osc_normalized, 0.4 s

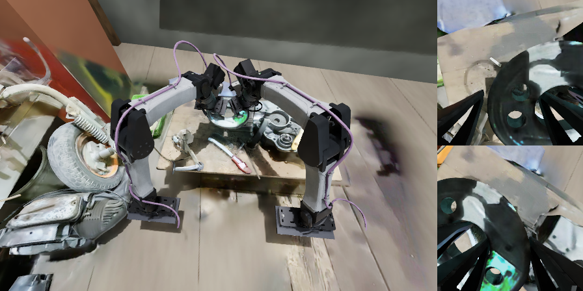R 425 -36 164, 37 24 -90, 52 -85 -1, 59. L 420 81 156, 41 -9 -91, -22 -98 -1, 85. Camera -81 -17 720, 48 9 -87, 9 -99 -5

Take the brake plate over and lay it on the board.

[0.000, 0.000, 0.000, 0.000, 0.000, 0.000, 0.57, -0.003, 0.002, -0.003, -0.002, -0.003, 0.000, -0.89]
